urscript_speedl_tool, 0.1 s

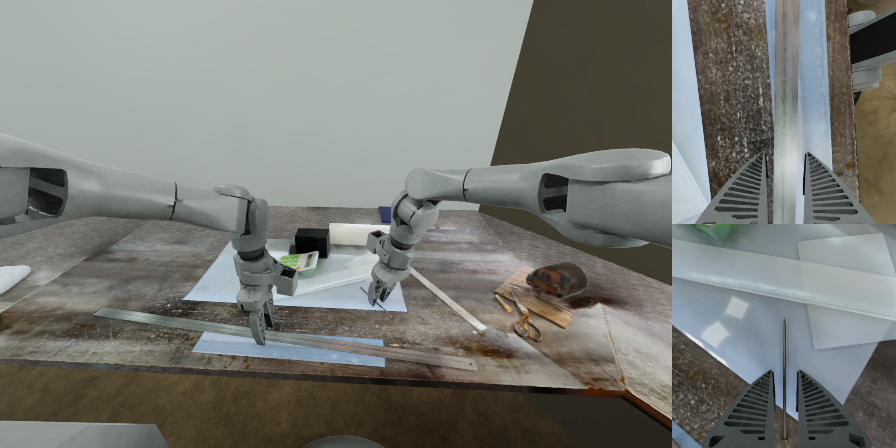R 123 565 613, -13 97 22, 85 0 52, 30. L -181 565 496, 0 100 1, -16 1 -99, 48. Base. Camera 584, 0 46 89, 100 0 0

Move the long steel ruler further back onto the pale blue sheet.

speedl(in_tool([0.000, 0.000, 0.000, 0.00, 0.00, 0.00]), a=5) # right
rq_move(191) # right
speedl(in_tool([0.000, 0.000, 0.000, -0.01, -0.02, 0.01]), a=5) # left
rq_move(150) # left
set_base([0.001, 0.000, -0.01])
